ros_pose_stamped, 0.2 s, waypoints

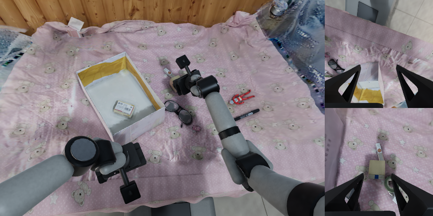R 618 -45 68, 54 27 -80, 48 -88 3, 68. L 248 190 184, 0 0 -100, -35 94 0, 89. Camera 116 117 856, 43 -8 -90, -6 -100 6
right_pose: {position: {x: 0.6182, y: -0.0447, z: 0.0676}, orientation: {x: -0.917, y: -0.239, z: -0.312, w: 0.066}}
right_gripper: {position: 0.0685}
left_pose: {position: {x: 0.2482, y: 0.1898, z: 0.1844}, orientation: {x: -0.179, y: 0.984, z: 0.002, w: 0.002}}
left_gripper: {position: 0.0889}

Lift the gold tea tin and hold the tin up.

right_pose: {position: {x: 0.6378, y: -0.0310, z: 0.0499}, orientation: {x: -0.920, y: -0.224, z: -0.318, w: 0.053}}
right_gripper: {position: 0.0700}
left_pose: {position: {x: 0.2484, y: 0.1896, z: 0.1847}, orientation: {x: -0.179, y: 0.984, z: 0.002, w: 0.003}}
